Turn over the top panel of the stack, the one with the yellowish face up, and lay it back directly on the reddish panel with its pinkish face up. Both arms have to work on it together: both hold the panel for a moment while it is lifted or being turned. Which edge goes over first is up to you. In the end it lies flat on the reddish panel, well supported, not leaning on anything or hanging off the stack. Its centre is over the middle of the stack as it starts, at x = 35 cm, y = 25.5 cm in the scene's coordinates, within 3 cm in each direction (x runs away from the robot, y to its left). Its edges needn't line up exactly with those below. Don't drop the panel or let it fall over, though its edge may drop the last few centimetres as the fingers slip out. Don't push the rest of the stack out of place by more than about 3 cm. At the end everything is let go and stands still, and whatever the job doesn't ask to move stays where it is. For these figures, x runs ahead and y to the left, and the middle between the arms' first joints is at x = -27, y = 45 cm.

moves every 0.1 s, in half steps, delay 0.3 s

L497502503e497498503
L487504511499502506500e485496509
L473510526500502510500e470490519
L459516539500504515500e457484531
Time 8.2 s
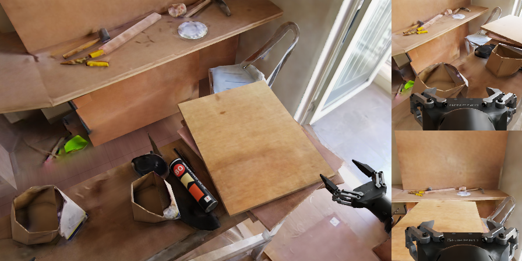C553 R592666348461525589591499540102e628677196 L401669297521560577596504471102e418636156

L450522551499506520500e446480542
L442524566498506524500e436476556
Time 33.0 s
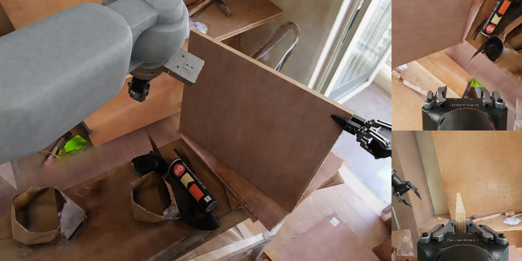C553 R576619353428506570569524569017e662628217 L473618373484584552457541420060e435544260

R543552525476504523490
R524538512484502513490
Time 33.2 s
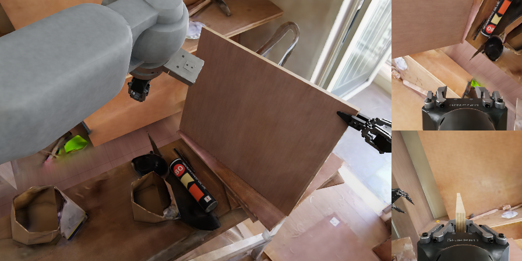C553 R582622357431506572569536563017e662627218 L473618373484584552457541420060e435544260

R521542507486502513490
R528554511483502520490
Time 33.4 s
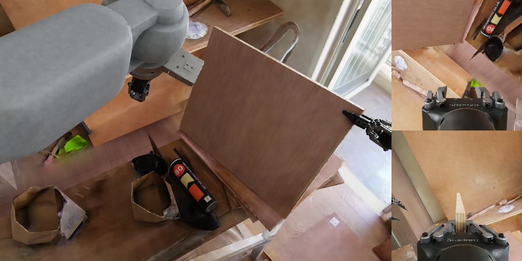C553 R587626361433506574567547557017e662627219 L473618373484584552457541420060e435544260

R523548508483500516490
R517548504486500515490
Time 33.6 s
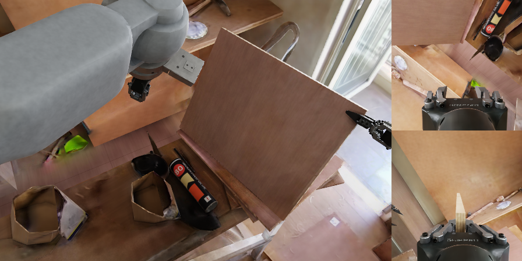C553 R591629363434506575566553554017e662626219 L473618373484584552457541420060e435544260

R524560504483502518490
R518554502485500517490e501504504
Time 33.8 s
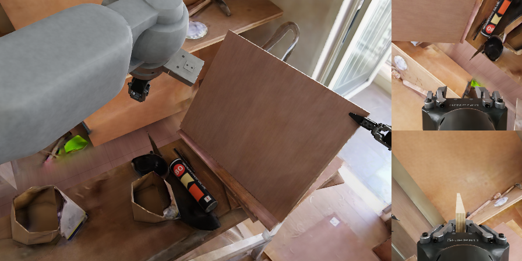C553 R595634365436506576563561549017e662626220 L473618373484584552457541420060e435544260

R515556500486500515490
R517564498483500518490
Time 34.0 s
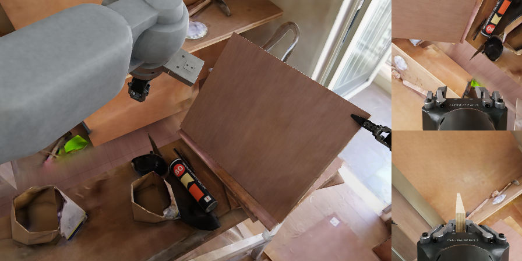C553 R599638366437505577560567544017e663625220 L473618373484584552457541420060e435544260

R514560495485500517490
R510564492487500517490
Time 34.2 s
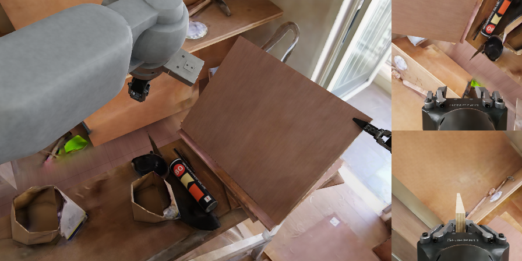C553 R602643367438505578556572540017e663625221 L473618373484584552457541420060e435544260

R511570490485500519490
R509568490485500519490
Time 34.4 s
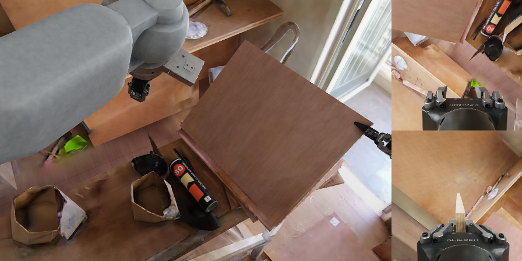C553 R605648368439505579552578535017e663625221 L473618373484584552457541420060e435544260

R505570489487498519490
R503576486487498519490
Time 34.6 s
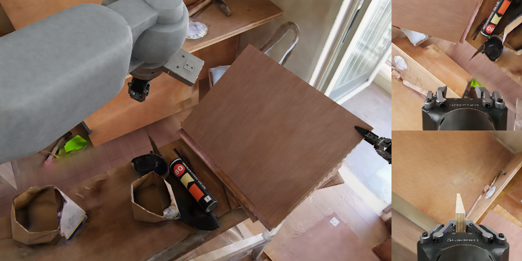C553 R608654369441505580548583530017e663625223 L473618373484584552457541420060e435544260

R501570486487498519490
R498570485487498519490
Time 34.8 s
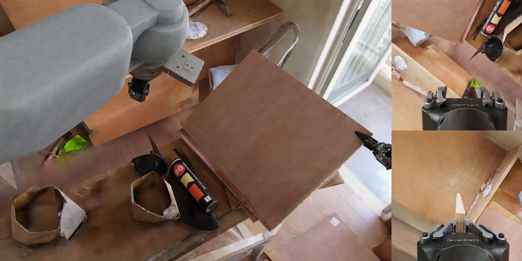C553 R611660369442504581542587525017e664624224 L473618373484584552457541420060e435544260

R496574484487498519490
R494570484489496518490
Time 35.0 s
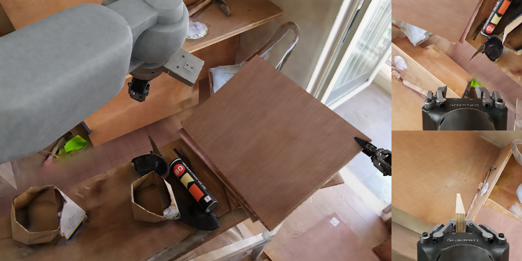C553 R613667369443504582536591521017e664622228 L473618373484584552457541420060e435544260

R492572483489496518490
R492576483489496520490
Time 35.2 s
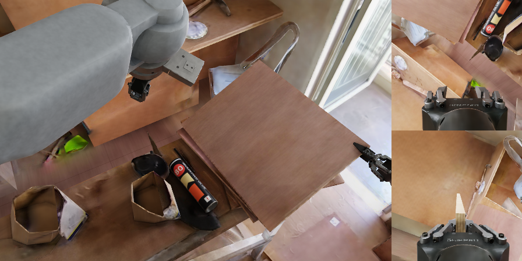C553 R615674368444504583530594516017e664621232 L473618373484584552457541420060e435544260

R490572483489496520490
R487566484489494518490
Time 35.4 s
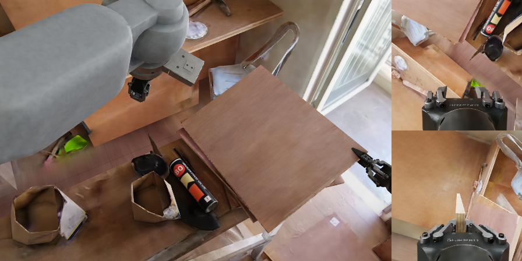C553 R616681368445503584525596513017e665620238 L473618373484584552457541420060e435544260

R485558484492494516490
R484552483492494515490
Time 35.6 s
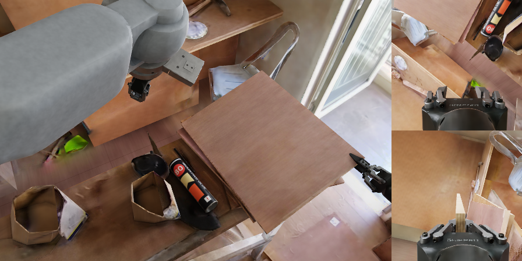C553 R618688368446502584518598509017e664619246 L473618373484584552457541420060e435544260

R482542483493494513490
R482534483494494509490
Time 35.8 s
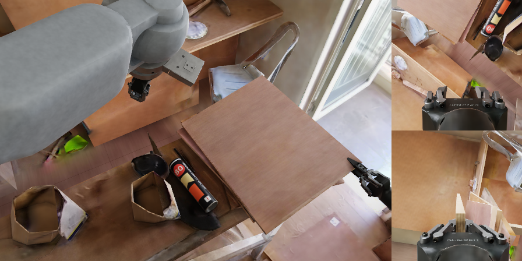C553 R618694368446501584512599506017e663619254 L473618373484584552457541420060e435544260

R482528483496494507490e488508538
R482524483496494507490e487508536
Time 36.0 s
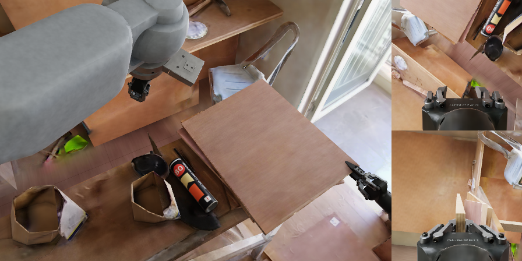C553 R619698368446501584508600504017e662619260 L473618373484584552457541420060e435544260

R481520485496494507490
R481518485496494507490
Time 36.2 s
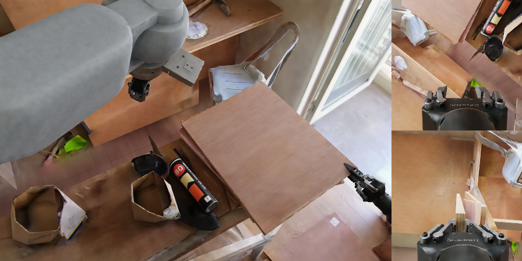C553 R619701367447501585506600503017e661620264 L473618373484584552457541420060e435544260

R484518483498494508490
R484518483498494508490
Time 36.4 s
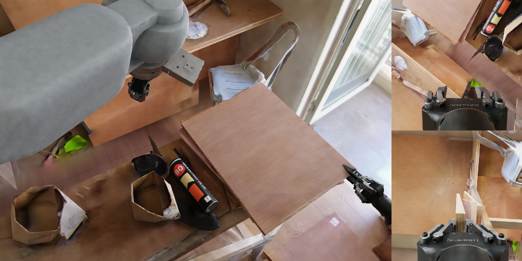C553 R619703367447501585505600502017e660621267 L473618373484584552457541420060e435544260

R483512485498494508490
R484504490499494506490
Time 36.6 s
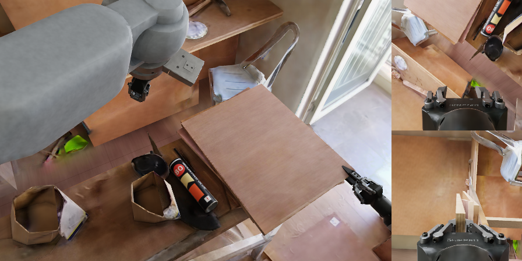C553 R619705367447501585504600501017e659622268 L473618373484584552457541420060e435544260

R484504488499496504490
R484502488
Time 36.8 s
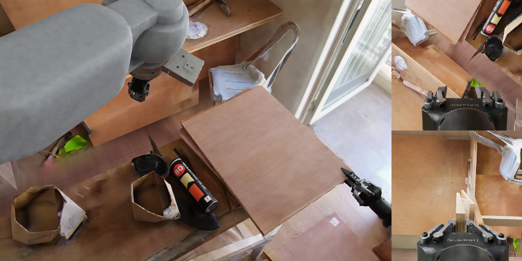C553 R618706367446501584502600501017e658623269 L473618373484584552457541420060e435544260

R484502488497496503490
R484504488497494503490
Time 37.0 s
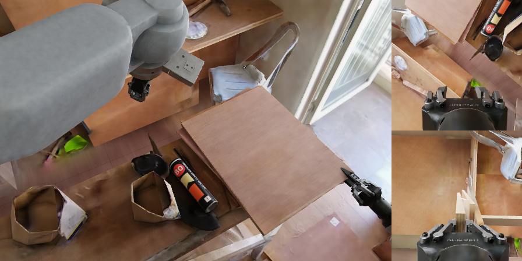C553 R618706367446500584502600501017e658624270 L473618373484584552457541420060e435544260

R484502488499494504490
R485502486499496504490
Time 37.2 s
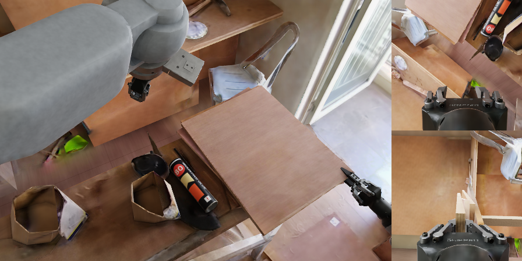C553 R618706367446500584502600501017e658624269 L473618373484584552457541420060e435544260

R485504486
R485502486499496504490
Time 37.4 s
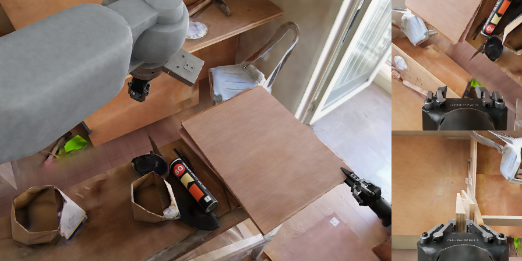C553 R618706367446500584502600500017e658624269 L473618373484584552457541420060e435544260

R487502486499494504490
R485504486499494504490
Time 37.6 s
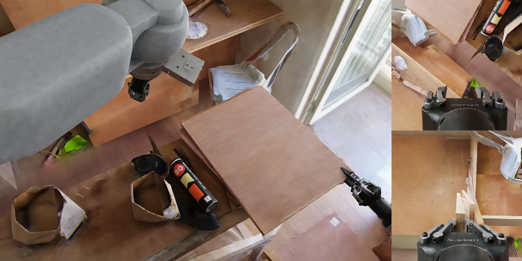C553 R618706367446500584502600501017e658624269 L473618373484584552457541420060e435544260

R485504486499496504490
R487502486
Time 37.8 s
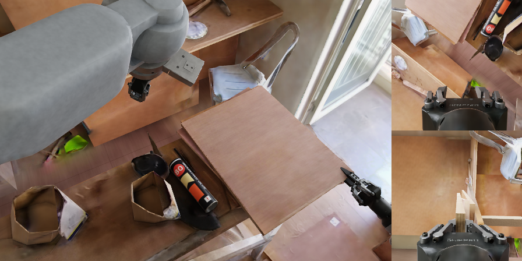C553 R618706367446500584502600501017e658624269 L473618373484584552457541420060e435544260

R487502486
R485504486497496503490
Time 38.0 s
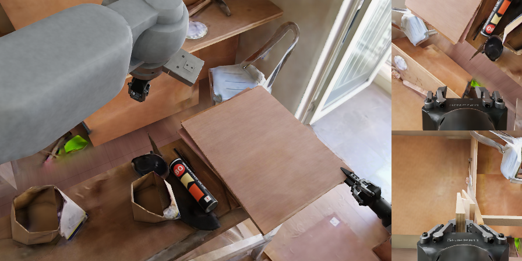C553 R618706367446500584501600501017e658624270 L473618373484584552457541420060e435544260

R487504486497496503490
R487502486499494504490
